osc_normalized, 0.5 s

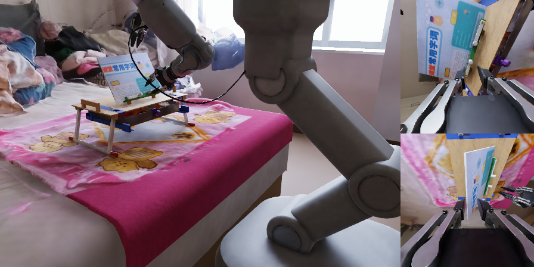R 631 38 374, 3 40 -92, -100 -3 -5, 30. L 474 116 217, 87 2 -50, -46 -35 -82, 27. Camera -461 948 466, 59 -73 -33, -78 -63 0

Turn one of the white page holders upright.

[-0.059, -0.178, 0.065, -0.003, -0.080, -0.011, 0.39, 0.000, 0.000, 0.000, 0.000, 0.000, 0.000, 0.44]
